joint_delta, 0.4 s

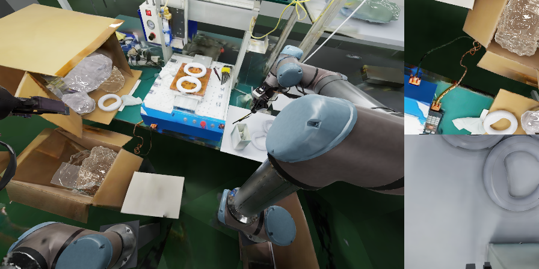R joints 63 -76 95 -97 -86 -114, 528 -402 173, -15 17 -97, -99 4 16, 9. L joints 71 -127 112 -102 -82 -16, 368 358 424, 49 -2 -87, 1 100 -2, 88. Camera 73 -1 760, 48 -13 -87, -13 -99 8

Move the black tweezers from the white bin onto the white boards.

R318655534486788306491
